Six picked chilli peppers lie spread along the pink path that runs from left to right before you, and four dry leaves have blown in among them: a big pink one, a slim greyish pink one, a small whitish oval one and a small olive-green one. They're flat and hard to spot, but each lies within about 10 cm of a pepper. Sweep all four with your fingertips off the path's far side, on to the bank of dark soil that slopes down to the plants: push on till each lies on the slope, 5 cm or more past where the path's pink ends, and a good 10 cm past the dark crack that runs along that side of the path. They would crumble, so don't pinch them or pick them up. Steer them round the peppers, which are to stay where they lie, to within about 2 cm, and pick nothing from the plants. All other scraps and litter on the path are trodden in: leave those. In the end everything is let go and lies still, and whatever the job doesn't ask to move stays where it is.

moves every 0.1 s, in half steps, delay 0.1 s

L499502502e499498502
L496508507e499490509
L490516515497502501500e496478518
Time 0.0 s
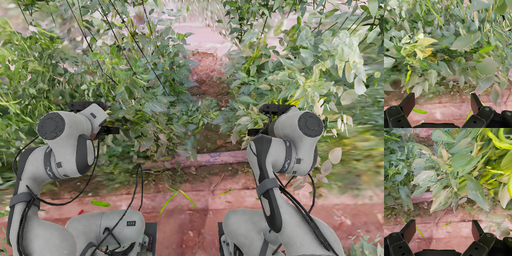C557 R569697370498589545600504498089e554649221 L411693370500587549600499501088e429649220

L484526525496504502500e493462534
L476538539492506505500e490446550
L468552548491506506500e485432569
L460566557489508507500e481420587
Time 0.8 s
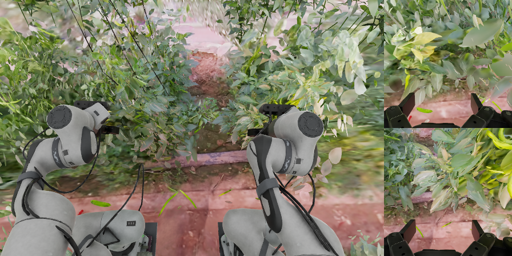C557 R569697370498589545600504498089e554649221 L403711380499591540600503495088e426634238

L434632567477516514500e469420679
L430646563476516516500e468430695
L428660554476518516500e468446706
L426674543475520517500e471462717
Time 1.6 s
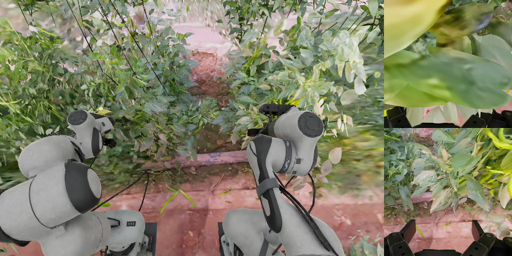C557 R569697370498589545600504498089e554649221 L385760387491598517596513477088e419623291

L412702464470530521500e479568723
L411698447470534521500e483588713
L415692433469536519500e488606700
L419684419469536519500e492622686
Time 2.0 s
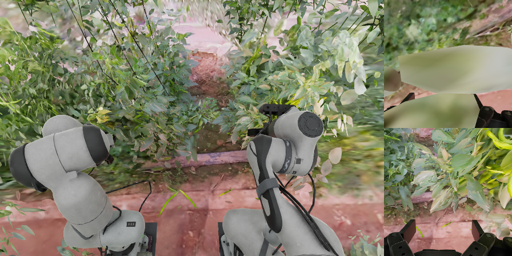C557 R569697370498589545600504498089e554649221 L373790377484599504591516461088e415632320

L422672409469538519500e496634669
L426660400471540517500e499644653
L427646393472540515500e501650635
L432632389471540513500e504652615
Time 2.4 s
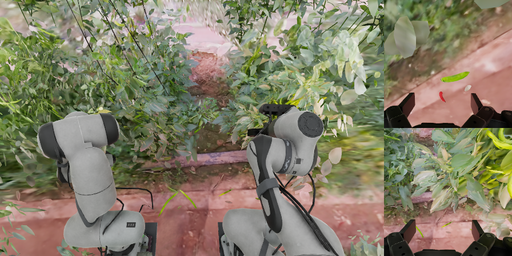C557 R569697370498589545600504498089e554649221 L364814359477597491582515444088e414650342

L436616387473540509500e504650596
L441600390474538507500e504646580
L445586395477536507500e505638564
L452572404480532506500e509628550
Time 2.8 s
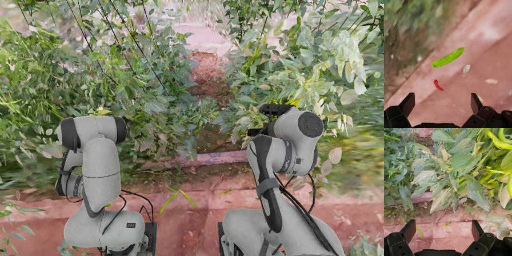C557 R569697370498589545600504498089e554649221 L356830340472594482571508430088e413670355

L460560414481530504500e511614540
L463546427483526504500e511600531
L466534441488524504500e512582522
L473522460491520504500e512564515
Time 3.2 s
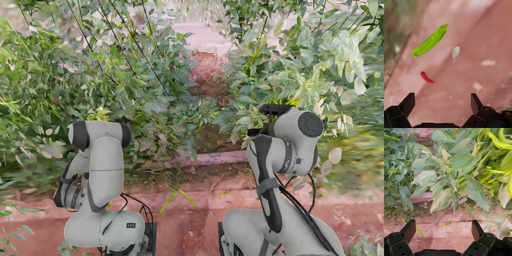C557 R569697370498589545600504498089e554649221 L352838326469592477562501422088e413685360

L480514476493516503500e511544509
L484504492496510502500e511524505
L488498504499508502500
L491494511501506503500
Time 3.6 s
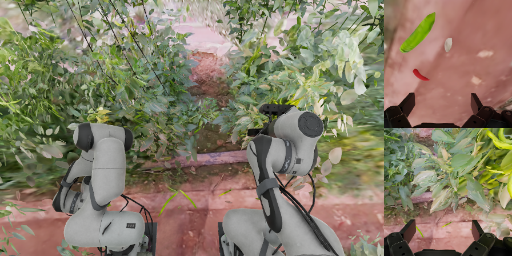C557 R569697370498589545600504498089e554649221 L350841322468591475559499419088e413691362

L495494511
L497494508
L499496506
L500496504
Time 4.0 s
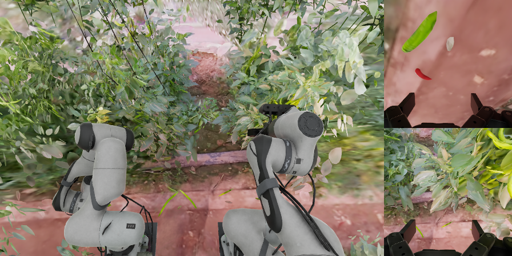C557 R569697370498589545600504498089e554649221 L349840323467591476557500418088e414691362

hold
hold
hold
hold
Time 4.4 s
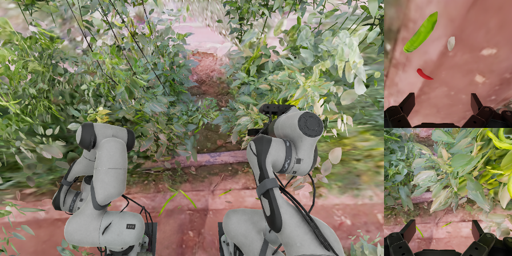C557 R569697370498589545600504498089e554649221 L349840323466591477556500417088e415692362

hold
L500530496500500500460
L500560493500504500460
L498584492500506500460
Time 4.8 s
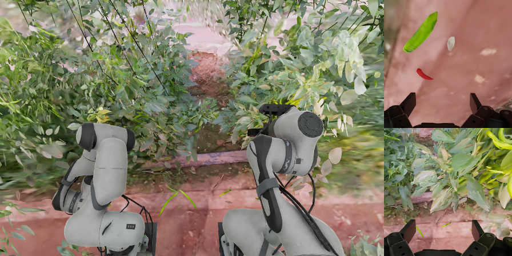C557 R569697370498589545600504498089e554649221 L349841323466591477556500417077e415695362

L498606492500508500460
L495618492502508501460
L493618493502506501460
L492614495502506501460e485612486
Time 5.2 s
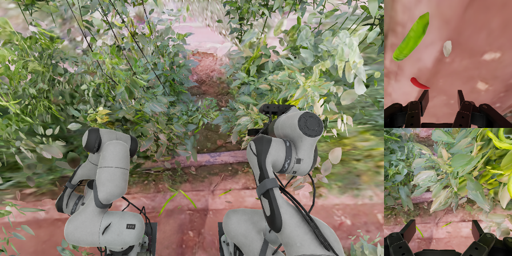C557 R569697370498589545600504498089e554649221 L349854321466591477552498415041e415708362

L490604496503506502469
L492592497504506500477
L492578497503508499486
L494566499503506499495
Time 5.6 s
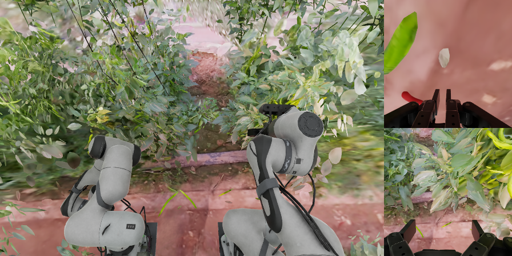C557 R569697370498589545600504498089e554649221 L349866319464591478549499413008e416721361

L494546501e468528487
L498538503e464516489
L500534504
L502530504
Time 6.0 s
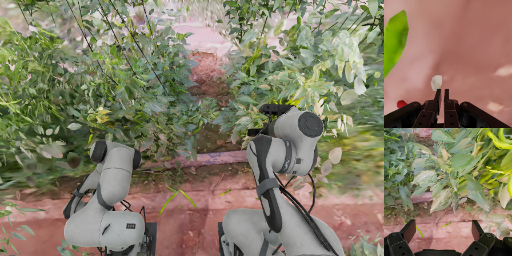C557 R569697370498589545600504498089e554649221 L348871319463591480548500412008e415726359

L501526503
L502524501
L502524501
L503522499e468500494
